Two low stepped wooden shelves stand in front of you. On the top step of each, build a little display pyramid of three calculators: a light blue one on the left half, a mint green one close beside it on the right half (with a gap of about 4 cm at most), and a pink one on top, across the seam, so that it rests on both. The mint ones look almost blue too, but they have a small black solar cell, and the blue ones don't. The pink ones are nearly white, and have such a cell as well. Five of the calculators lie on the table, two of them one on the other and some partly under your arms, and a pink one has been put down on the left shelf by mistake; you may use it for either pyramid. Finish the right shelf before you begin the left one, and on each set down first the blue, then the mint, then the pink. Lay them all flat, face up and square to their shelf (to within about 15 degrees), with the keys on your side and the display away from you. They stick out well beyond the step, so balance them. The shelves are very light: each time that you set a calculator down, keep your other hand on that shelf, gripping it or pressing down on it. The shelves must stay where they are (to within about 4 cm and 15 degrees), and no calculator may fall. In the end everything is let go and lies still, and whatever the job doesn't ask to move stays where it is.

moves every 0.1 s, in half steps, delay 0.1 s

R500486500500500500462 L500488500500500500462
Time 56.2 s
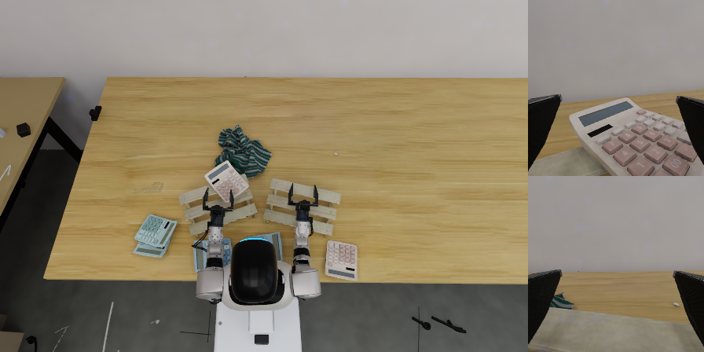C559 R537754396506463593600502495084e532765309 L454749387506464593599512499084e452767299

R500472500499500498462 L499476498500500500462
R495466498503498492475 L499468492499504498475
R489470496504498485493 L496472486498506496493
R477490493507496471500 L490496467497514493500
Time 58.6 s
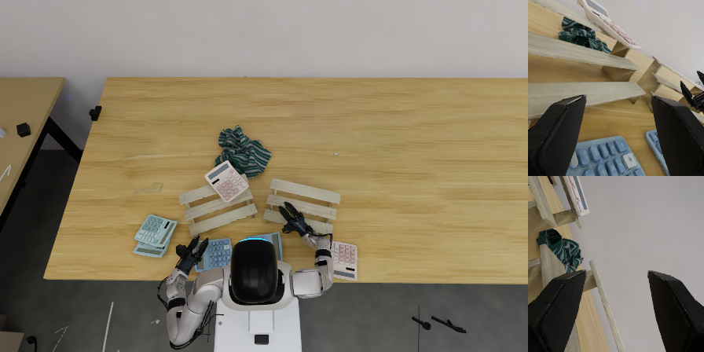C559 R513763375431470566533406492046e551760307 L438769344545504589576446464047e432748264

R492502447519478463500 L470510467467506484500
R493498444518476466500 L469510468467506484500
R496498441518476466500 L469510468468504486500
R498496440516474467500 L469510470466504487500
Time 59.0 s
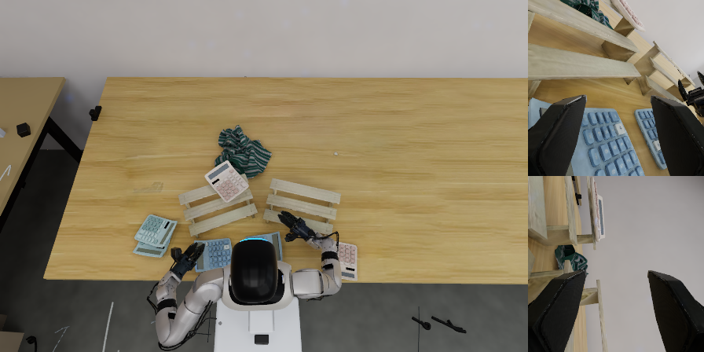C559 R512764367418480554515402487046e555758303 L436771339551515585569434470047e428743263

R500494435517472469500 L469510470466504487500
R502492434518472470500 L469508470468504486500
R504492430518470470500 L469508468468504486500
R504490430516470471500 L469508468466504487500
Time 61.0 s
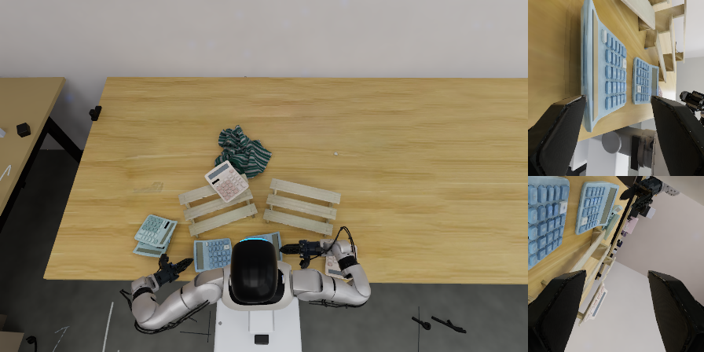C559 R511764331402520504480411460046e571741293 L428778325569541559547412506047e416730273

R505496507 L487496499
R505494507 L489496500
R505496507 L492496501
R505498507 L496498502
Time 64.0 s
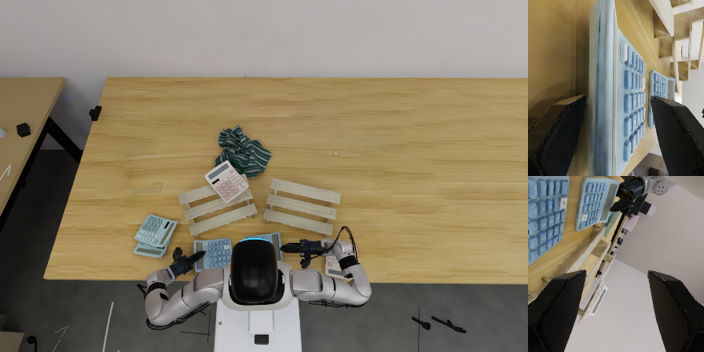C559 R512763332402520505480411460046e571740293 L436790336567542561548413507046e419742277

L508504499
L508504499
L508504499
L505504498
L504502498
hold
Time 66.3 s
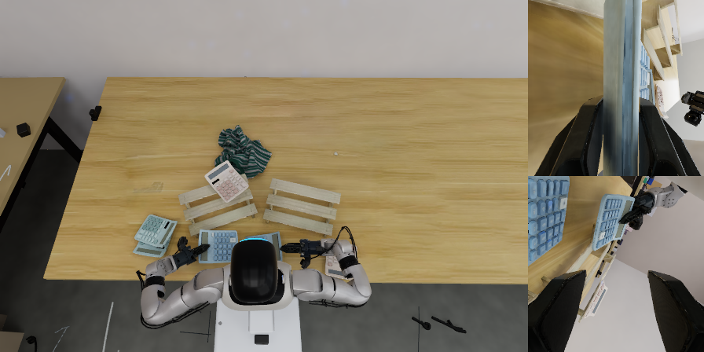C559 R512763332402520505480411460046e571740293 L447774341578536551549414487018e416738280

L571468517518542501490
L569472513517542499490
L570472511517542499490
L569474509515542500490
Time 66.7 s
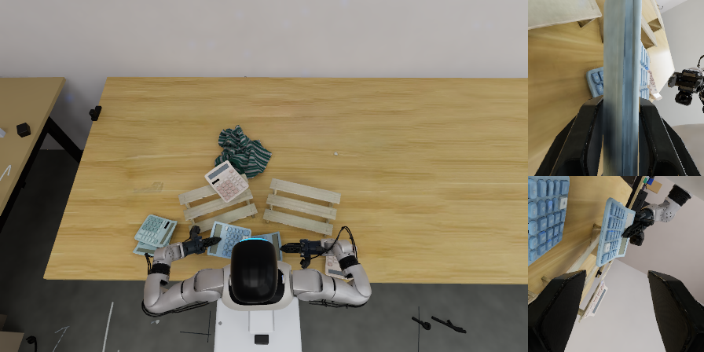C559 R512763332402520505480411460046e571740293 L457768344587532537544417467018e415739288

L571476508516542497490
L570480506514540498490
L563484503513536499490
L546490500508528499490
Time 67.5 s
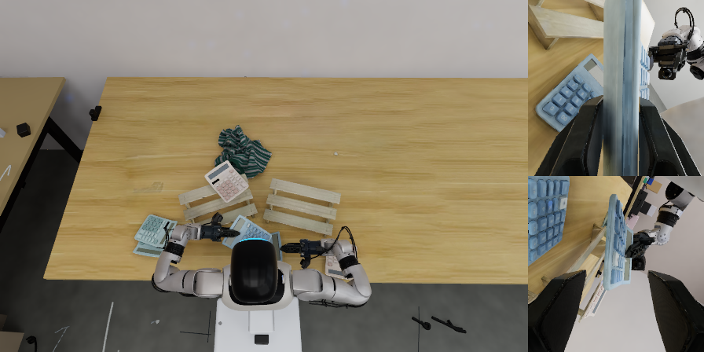C559 R512763332402520505480411460046e571740293 L476761347596527506525424440018e418743305

L521494504505514498490
L516494502504510498490
L517494504504508498490
L517490504506510499490
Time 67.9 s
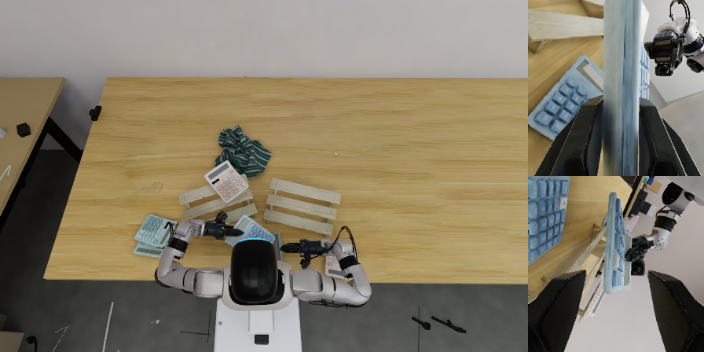C559 R512763332402520505480411460046e571740293 L478761347597526501521425437018e419744309

L519488505506512499490
L514492503504508500490
L510494502
L505496502
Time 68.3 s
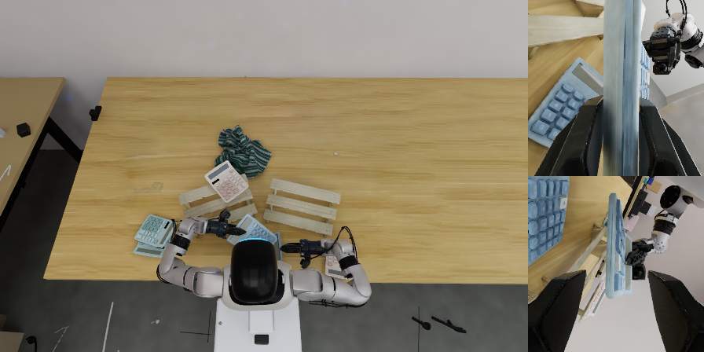C559 R512763332402520505480411460046e571740293 L480760348596526497518426435018e420744311

L505496502
L503494503
L503494503
L503496503
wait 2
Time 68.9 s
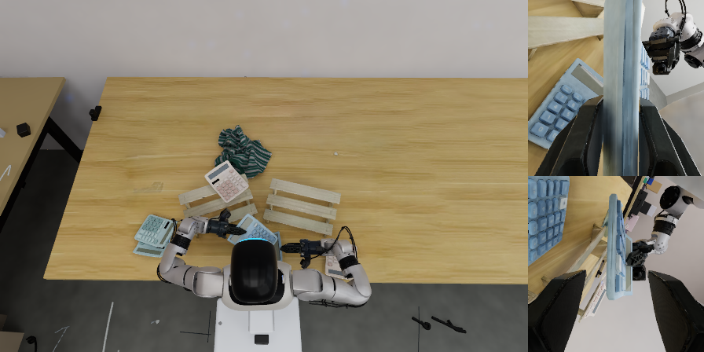C559 R512763332402520505480411460046e571740293 L481760348597526496517427434018e420744311

hold
hold
R489504500501498502500
R479506503
R460512504501494502500
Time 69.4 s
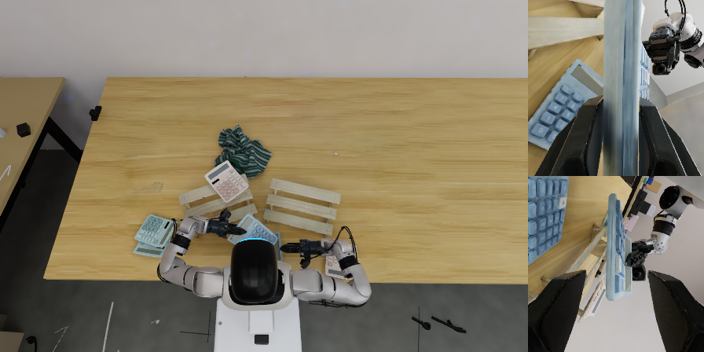C559 R511763333402519505481411459046e570742294 L481760348597526496517427434018e420744312

R450516505501494502500
R459512501499494503500
R463510496
R465508496
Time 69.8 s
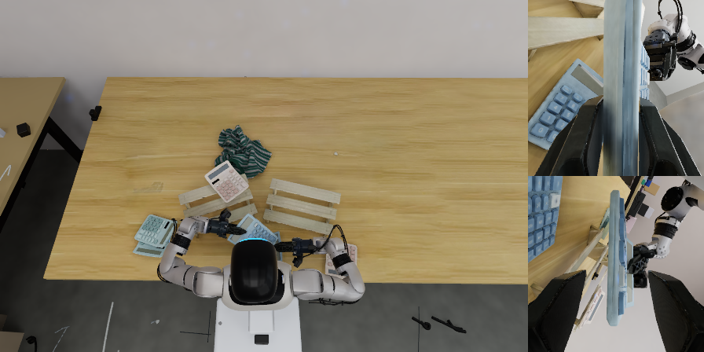C559 R505765334402519503481411458046e568746297 L481760348597526496517427434018e420744312

R461504495
R465502496
R471502498
R477500497
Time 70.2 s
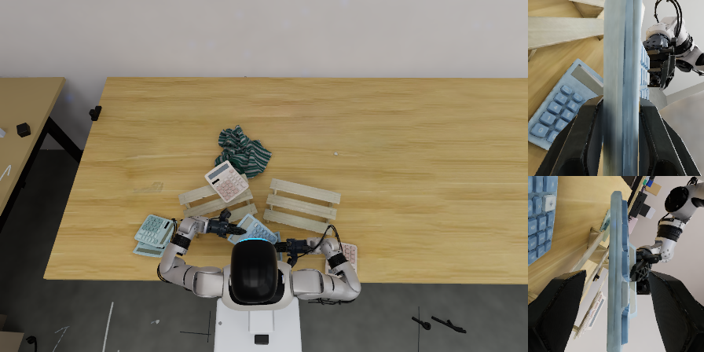C559 R499766334402519503481411458046e566749298 L481760348596526496517427434018e420744312

R479500496
R479500496
R476500495
R478500494
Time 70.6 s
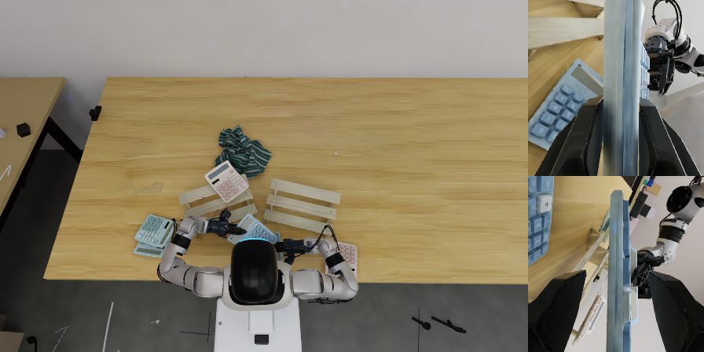C559 R497767334402519503481411459046e565750299 L481760348596526496517427434018e420744312

R483498496
R488496497
R492494497
R492494497
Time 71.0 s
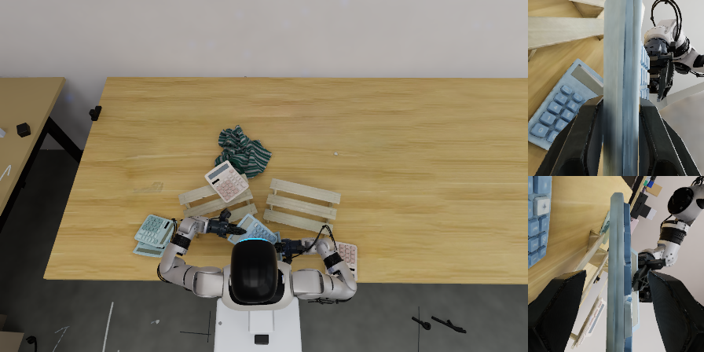C559 R496767334402520503481411459046e564751299 L481760348596526496517427434018e420744312

R492494497
R492496497
R495496498
R497498499
hold
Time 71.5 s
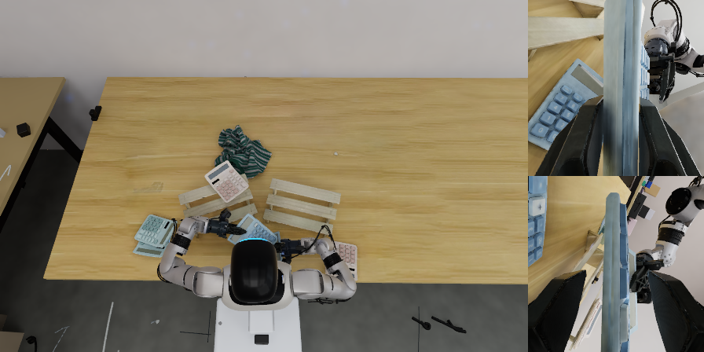C559 R495767333402519502482411458046e564751299 L481760348596526496517427434018e420744312

hold
R500498500500500500460
R500498500500500500460
R500498500500500500467
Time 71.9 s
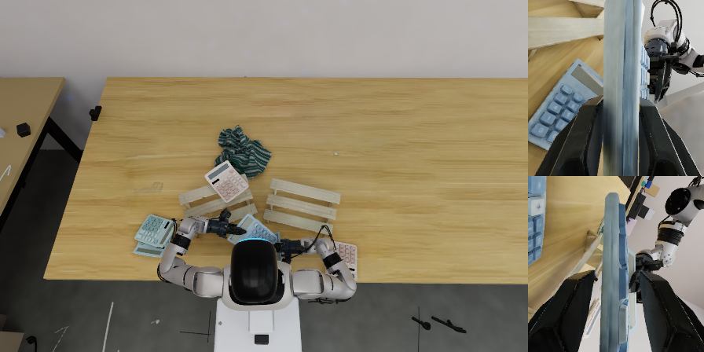C559 R495767333402519502482411459015e564752299 L481760348597526496517427434018e420744312

R500500500500500500485
R500500500500500500485
R500500500500500500485
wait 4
L500500500500500500530
L500500500500500500530
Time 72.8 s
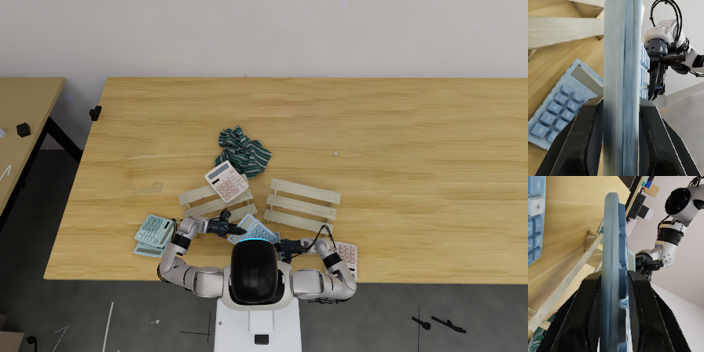C559 R495767333402519502482411459015e564752299 L481760348597526496517427434022e420744312

L500500500500500500524
L500500500500500500506
hold
hold
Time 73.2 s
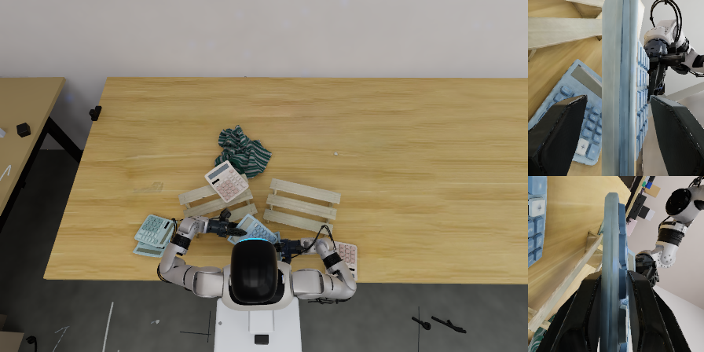C559 R495767333402519502482411459015e564752299 L481760348597526496517427434046e420743311

hold
L487496499
L474494500
L446486502
L428484505
L437486506
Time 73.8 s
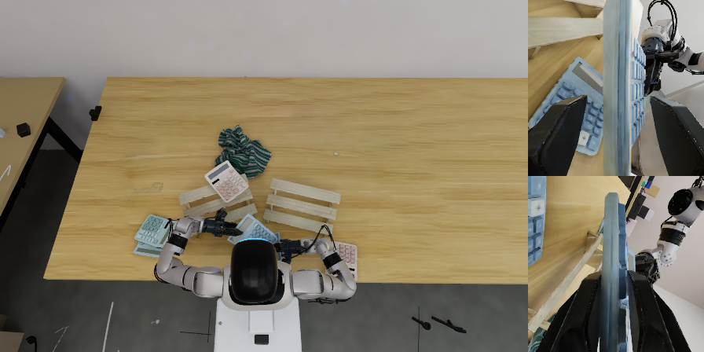C559 R495767333402519502482411459015e564752299 L475758348597526496517427434046e418741311

R506498508500504500490 L454490505502498499500
R514496516498508501490 L464494503503496501500
R532492538495520504490 L484508509504488505500
R550490555494528507490 L509518516508482508500
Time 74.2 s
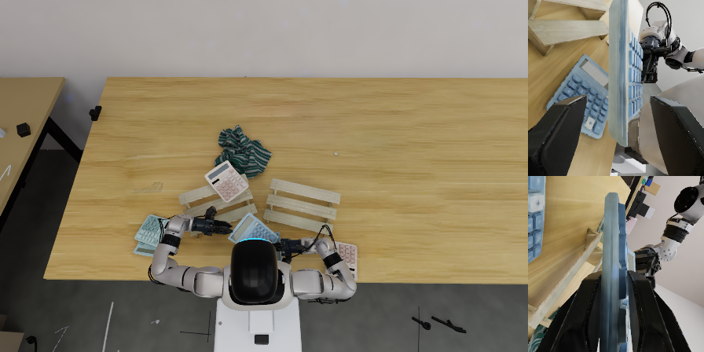C559 R496766335402518504482411459015e564751299 L468757349597526498518427434046e416738309

R546492550494526507490 L520512515509484505500
R547490553494528507490 L531512517508486508500
R552488558492530508490 L538516523505486511500
R551490556494528507490 L538516518501488508500
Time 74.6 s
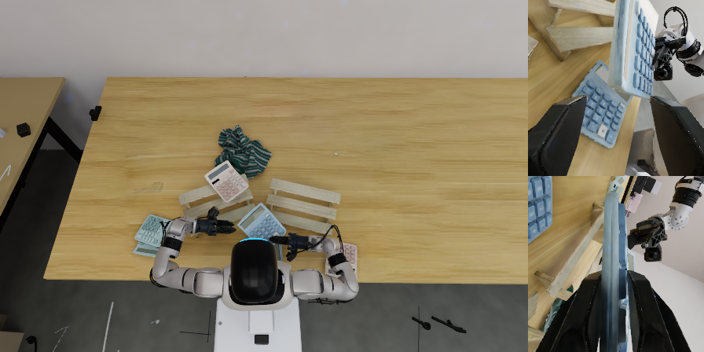C559 R504765344403514521480408467015e565750298 L473760352595531509529432432046e418741308

R552490558494530507490 L544518520500488511500
R553488562495534509490 L551520526499486513500
R546488556494530507490 L546518521500490511500
R548488560494532507490 L549520522497490514500
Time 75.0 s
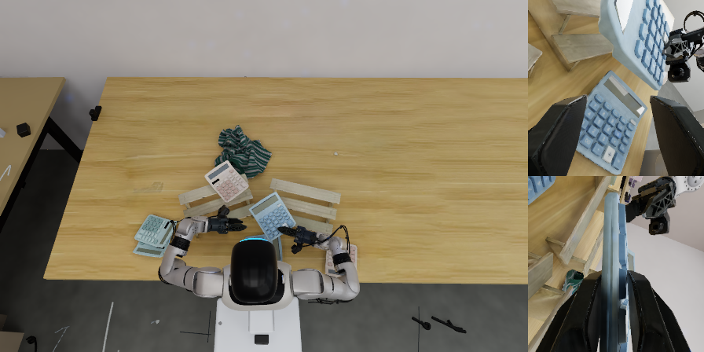C559 R511763353407510535479406472015e566749298 L480763356592536516537434434046e421746311

R548488564493534510490 L556524528496490517500
R540486557495530509490 L552520519496494511500
R536486556494530511490 L549528518493494514500
R533486560494534511490 L553530522494492516500
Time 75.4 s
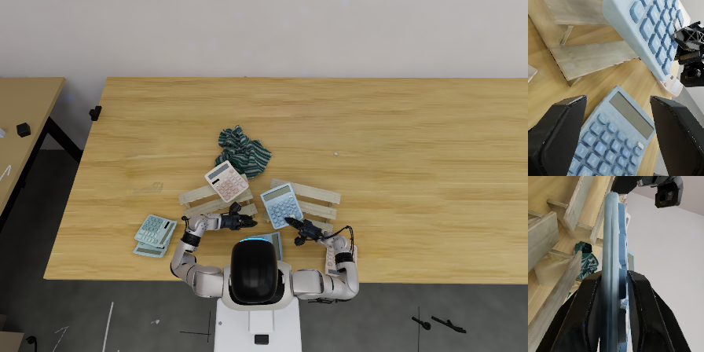C559 R518762363415508552480404481015e565750299 L490767362587544521547438437046e429750317

R530486553495530509490 L552522519494494511500
R526484554495530509490 L548526520493494514500
R523484558494532511490 L556528523494494516500
R518484551495530513490 L552524519495496513500
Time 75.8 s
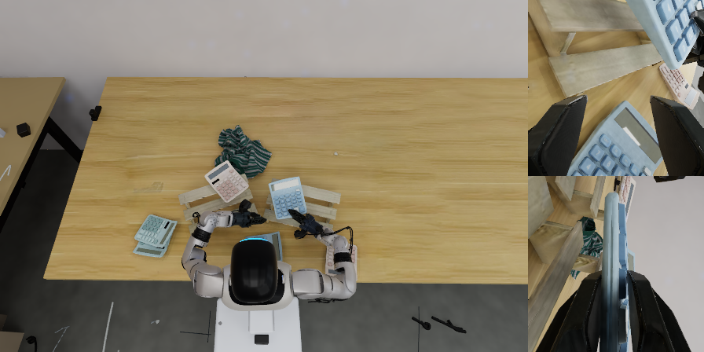C559 R521761372425505566484402489015e563753299 L501770366583550524553440440046e437752323

R510486552495532513490 L541532515494496511500
R502486554493534514490 L535534515494496511500
R497484543496526511490 L530526513498496510500
R493486534497522508490 L515532509499498507500
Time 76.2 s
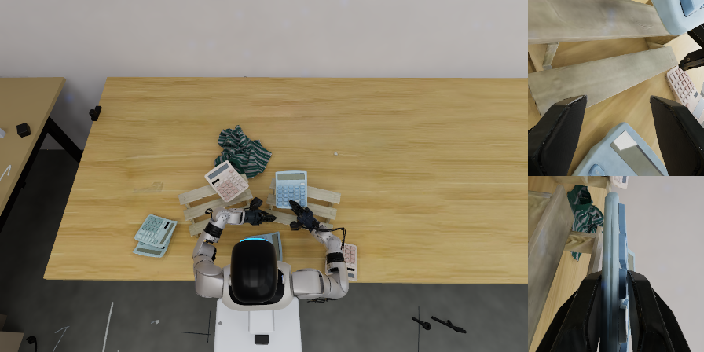C559 R522760380437502578491401495015e559756300 L507774369580555524557441443046e444753326

R486490528499518507490 L508534503
R481490526498516510490 L509534500
R484494522497512503490 L508530499502500504500
R485494515498508501490 L507524497
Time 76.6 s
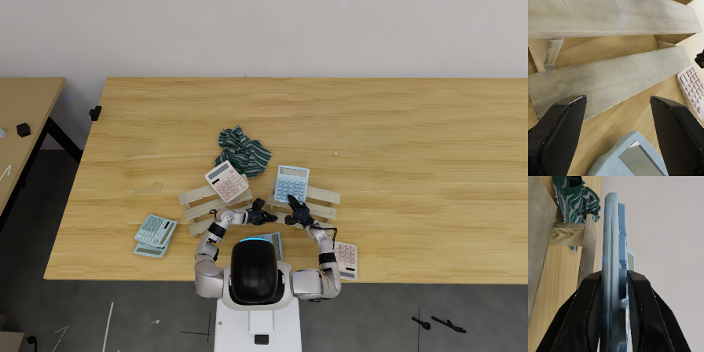C559 R520758385447500585497400499015e554760301 L508779370579556525560442444046e445753326

R485494511500506500490 L507520497
R484494509500504500490 L505518496
R484494507500504500490 L505520496
R482494508502504499490 L504522494
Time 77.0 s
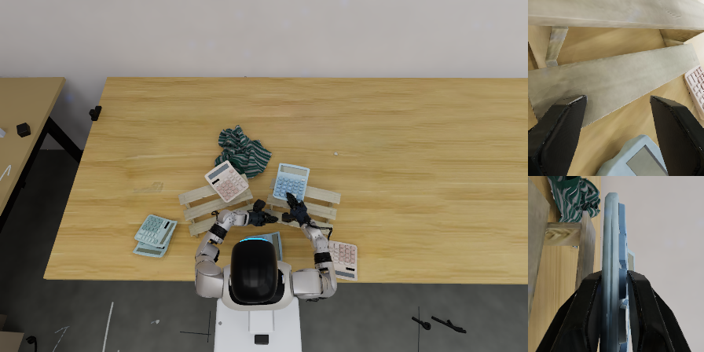C559 R519758387452501588500400501015e551762302 L509781371579556526560442444046e446754326

R483494505502502499490 L501524493
R486494504 L500522491497504503500
R489494500 L497522488496504506500
R488494499 L497522488494502507500
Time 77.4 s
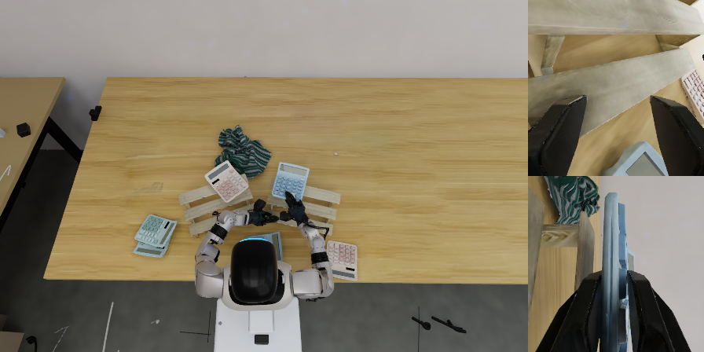C559 R518758388455501589501400502015e549762302 L510781371581553526558441443046e446754326

R488494499 L497520488497502508500
R488494499 L497520488497502508500
R491494500 L495520489497502508500
R496496500 L495518489496502506500
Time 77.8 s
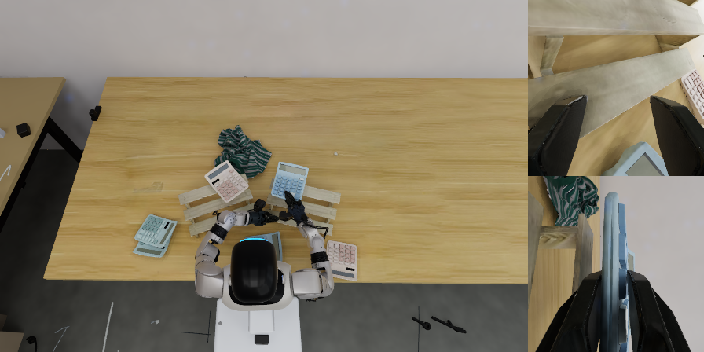C559 R517758388454501589500400501015e549762303 L510781372580553527558441443046e446754326

L495518489496502506500
L495520489496502506500
L495518489496502506500
L495520489496502506500
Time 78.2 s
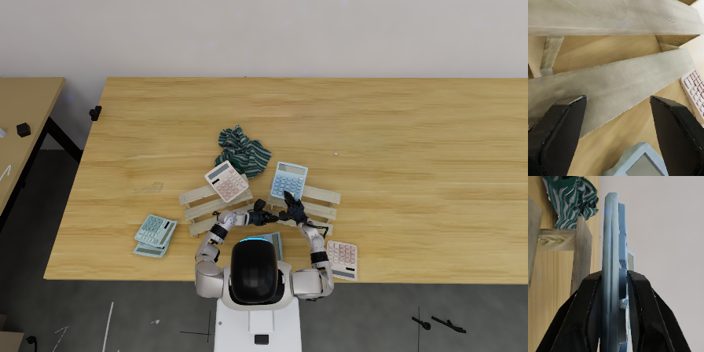C559 R517757388453500589500400500015e549762303 L510781371580553527558441443046e446754326

L495520489496502506500
L495518489496502506500
L495518489494502507500
L495518489494500507500
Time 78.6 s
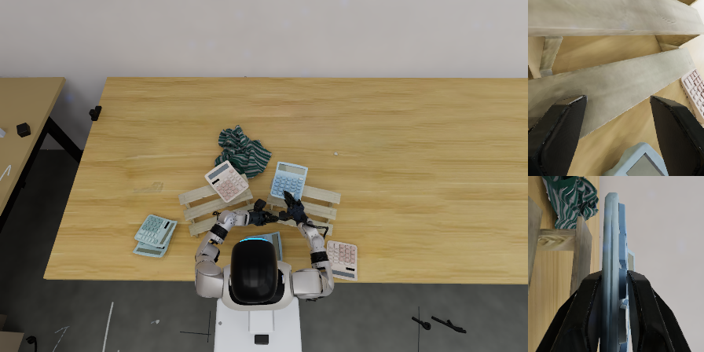C559 R517757388453500588500400500015e549762303 L510781371580553527557442443046e446754326

R500504500 L495518489494500507500
R500508500 L496518491496500506500
R498518501 L495518489496502506500
R498524501 L495518489496502506500
R498522501 L495518489494502507500
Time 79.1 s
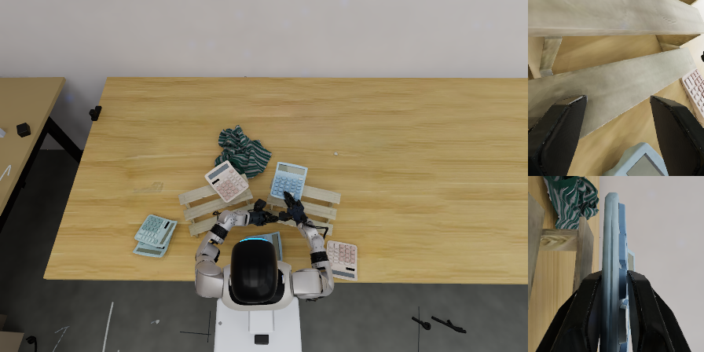C559 R517759388453500588499400500015e549762303 L510781372580553527558442443046e446754326

R498520501501500502490 L495518489493502505500
R498520501 L495518489493502505500
R498522501 L495518489495502504500
R498516501 L495518489496500506500
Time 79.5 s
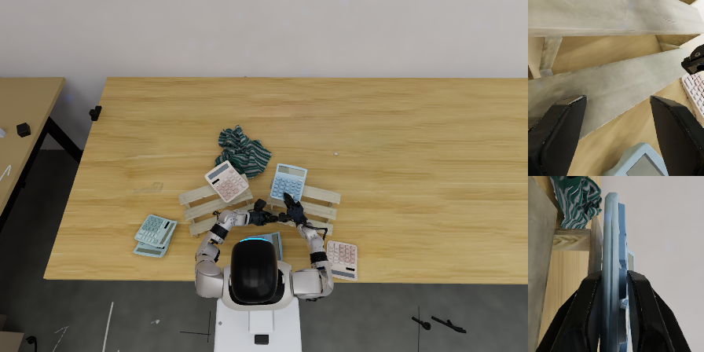C559 R517762388453500588499400499015e549762303 L510781372580553527558442443046e446754326

R498514501 L495518489496500506500
R496512502500502500490 L495518489496500506500
R496508502 L495518489493502505500
R498504501 L495518489493502505500
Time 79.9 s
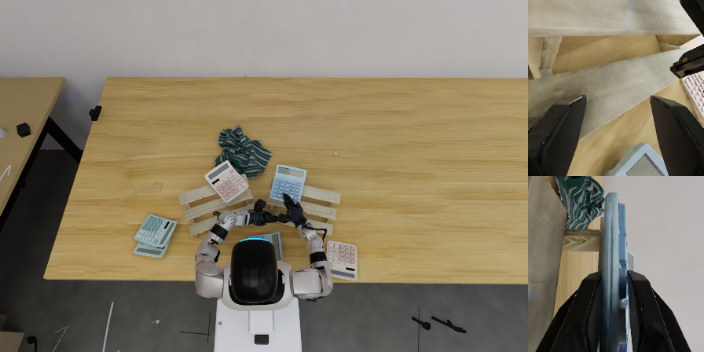C559 R516764388453500588499400499015e548763303 L510781372580553527558442443046e446754326

L495518489493502505500
L495518489496502506500
L495518489496502506500
L495518489496502506500
L495518489494500507500
L493518490494500507500
L493518490494500507500
